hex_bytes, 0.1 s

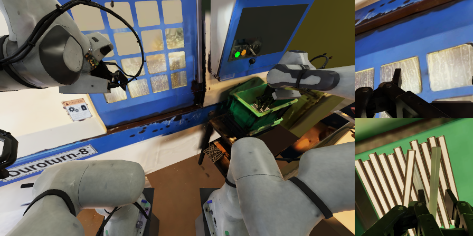R 539 551 612, 1 100 -1, -100 1 -10, 30. L -265 302 457, 2 89 46, -100 2 0, 88. Camera 700, 0 72 69, 100 0 0

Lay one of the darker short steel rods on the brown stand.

800800800800800800AA7800800800800800800000
